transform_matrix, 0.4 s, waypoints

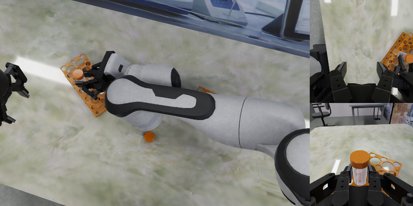R 475 288 99, -4 90 -44, 100 2 -4, 27. L 293 333 274, 1 0 -100, 100 -2 1, 58. Camera 172 -50 872, 36 12 -93, 31 -95 0
right matrix: 0.022 0.999 -0.037 0.475 0.440 0.024 0.898 0.288 0.898 -0.036 -0.439 0.099; gripper: 0.027
left matrix: 0.025 1.000 0.006 0.293 1.000 -0.025 0.004 0.333 0.005 0.006 -1.000 0.274; gripper: 0.058

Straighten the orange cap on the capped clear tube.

right matrix: -0.004 1.000 -0.015 0.477 0.432 0.016 0.902 0.285 0.902 -0.003 -0.432 0.094; gripper: 0.000
left gripper: 0.057
